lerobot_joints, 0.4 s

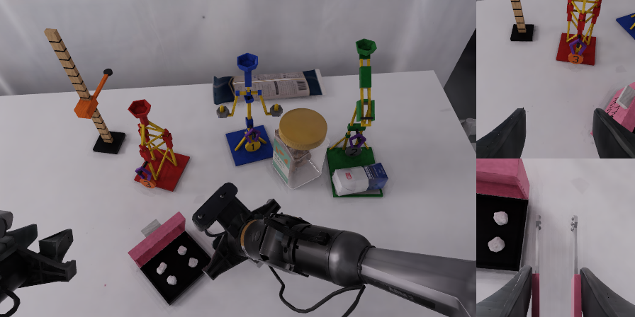R joints 59 100 -59 -21 22 26, 272 36 92, 43 36 -83, 70 -71 6, 35. L joints 29 44 -29 -49 49 62, 233 293 213, 78 -15 -61, -19 -98 0, 47. Camera 3 5 707, 58 1 -82, -4 -100 -4
{"right_j1.pos": 59.5, "right_j2.pos": 100.0, "right_j3.pos": -59.0, "right_j4.pos": -20.8, "right_j5.pos": 21.8, "right_j6.pos": 25.6, "right_grip.pos": 34, "left_j1.pos": 29.5, "left_j2.pos": 43.6, "left_j3.pos": -29.3, "left_j4.pos": -49.2, "left_j5.pos": 49.3, "left_j6.pos": 61.9, "left_grip.pos": 45}

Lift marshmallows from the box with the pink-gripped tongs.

{"right_j1.pos": 74.5, "right_j2.pos": 104.3, "right_j3.pos": -73.6, "right_j4.pos": -12.5, "right_j5.pos": 44.4, "right_j6.pos": 33.9, "right_grip.pos": 32, "left_j1.pos": 29.5, "left_j2.pos": 43.5, "left_j3.pos": -29.3, "left_j4.pos": -49.2, "left_j5.pos": 49.3, "left_j6.pos": 61.9, "left_grip.pos": 46}
